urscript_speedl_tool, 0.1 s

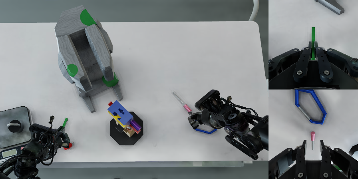R 232 1120 235, -27 90 33, -77 0 -64, 37. L -279 1144 167, 18 82 54, 95 0 -31, 8. Camera 1183, 0 96 28, 100 0 0

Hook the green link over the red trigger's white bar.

speedl(in_tool([0.000, 0.000, 0.000, 0.00, 0.00, 0.00]), a=5) # right
rq_move(149) # right
speedl(in_tool([-0.019, -0.006, 0.025, 0.00, 0.00, 0.00]), a=5) # left
rq_move(255) # left
